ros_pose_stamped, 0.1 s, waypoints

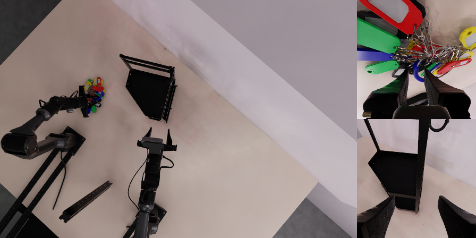R 360 -54 269, 68 47 -56, 57 -82 0, 69. L 243 338 31, 49 -18 -85, 69 69 24, 24. Camera 409 -116 1264, 5 4 -100, 66 -75 0
right_pose: {position: {x: 0.3603, y: -0.0540, z: 0.2689}, orientation: {x: -0.844, y: -0.262, z: -0.447, w: 0.137}}
right_gripper: {position: 0.0690}
left_pose: {position: {x: 0.2433, y: 0.3380, z: 0.0311}, orientation: {x: 0.396, y: 0.877, z: 0.017, w: 0.271}}
left_gripper: {position: 0.0236}

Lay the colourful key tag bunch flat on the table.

right_pose: {position: {x: 0.3622, y: -0.0549, z: 0.2704}, orientation: {x: -0.843, y: -0.260, z: -0.450, w: 0.138}}
right_gripper: {position: 0.0693}
left_pose: {position: {x: 0.2420, y: 0.3369, z: 0.0302}, orientation: {x: 0.397, y: 0.877, z: 0.017, w: 0.271}}
left_gripper: {position: 0.0251}
